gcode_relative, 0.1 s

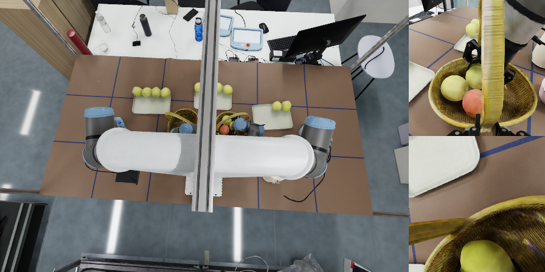R 384 -214 51, 31 0 -95, -94 17 -31, 72. L 315 -74 128, 23 -67 -70, -92 -39 7, 22. Camera -171 -12 1587, 29 2 -96, 5 -100 0

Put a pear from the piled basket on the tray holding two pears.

T1 G91 G1 X-14.9 Y-10.7 Z15.8 A0.8 B-0.2 C-3.9 S32.6
T2 G91 G1 X0.0 Y0.0 Z0.0 A0.0 B0.0 C0.0 S0.0
